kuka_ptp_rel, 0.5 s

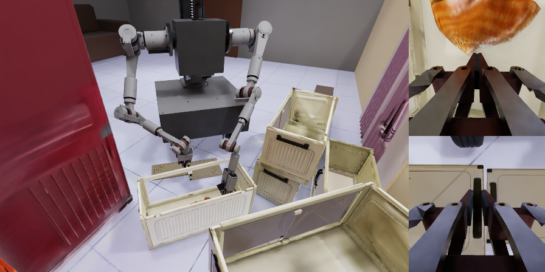R joints 133 -81 -144 -60 54 106 -140, 292 -170 60, -45 -1 -89, 1 100 -2, 12. L joints -127 -113 146 -21 -24 45 40, 600 -18 25, 18 -22 -96, -98 -11 -16, 0. Camera 1217 -275 906, -80 20 -56, 25 97 0

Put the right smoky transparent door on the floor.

R: PTP_REL {A1 0.91, A2 -1.25, A3 -0.48, A4 3.32, A5 -0.15, A6 -2.15, A7 -2.11}
R: GRIP(0.0)
L: PTP_REL {A1 -0.52, A2 -0.65, A3 -0.23, A4 1.70, A5 -0.39, A6 -0.76, A7 0.56}
